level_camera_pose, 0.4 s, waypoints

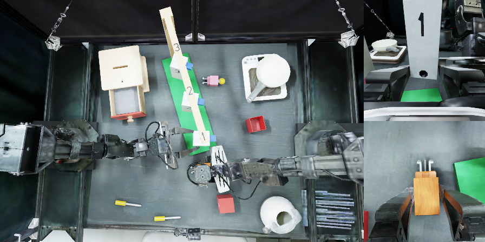R 38 822 -82, -56 82 -8, -13 1 99, 36. L 5 714 20, 98 12 16, 16 1 -99, 43. Camera 851, -5 99 11, 100 5 0
R510706229444582492487501599036 L501679255598512516516501401043

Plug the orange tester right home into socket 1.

R520696235444583492487501599026 L501679255598512516516501401032
